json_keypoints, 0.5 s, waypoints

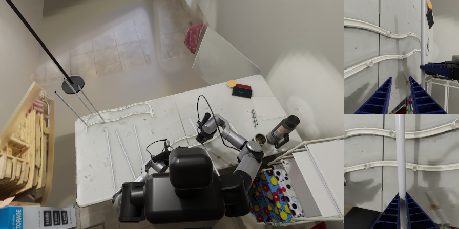R 387 -180 114, 1 16 -99, 32 -93 -15, 11. L 351 -59 112, 54 -67 -51, 14 -52 84, 34. Camera -90 33 1447, 47 -1 -88, -6 -100 -2
{"right": {"points": [385.2, -200.0, 232.1, 381.4, -165.6, 116.1, 391.6, -194.8, 111.3]}, "left": {"points": [286.4, 22.4, 173.2, 354.4, -72.6, 135.0, 346.7, -44.4, 89.4]}}

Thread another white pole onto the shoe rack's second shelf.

{"right": {"points": [307.2, -321.2, 267.3, 311.0, -313.3, 147.2, 319.8, -331.2, 147.9]}, "left": {"points": [297.2, 147.0, 194.0, 357.3, 79.7, 110.4, 345.8, 124.9, 83.1]}}
